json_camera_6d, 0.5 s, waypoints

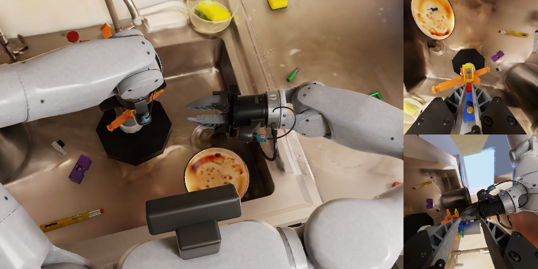R -20 -45 870, -100 2 4, -4 -59 -81, 37. L -157 -70 940, -15 19 97, -90 37 -21, 9. Camera 1115, 0 -44 -90
{"right": {"position": [-0.020, -0.045, 0.870], "rotation": [-0.011, 0.806, -0.592, -0.043, -0.592, -0.805], "gripper": 0.037}, "left": {"position": [-0.157, -0.070, 0.940], "rotation": [0.402, 0.908, -0.119, -0.904, 0.372, -0.209], "gripper": 0.009}}

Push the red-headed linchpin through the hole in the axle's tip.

{"right": {"position": [-0.020, -0.045, 0.870], "rotation": [-0.011, 0.807, -0.590, -0.042, -0.590, -0.806], "gripper": 0.036}, "left": {"position": [-0.156, -0.068, 0.946], "rotation": [0.391, 0.914, -0.110, -0.908, 0.363, -0.209], "gripper": 0.000}}
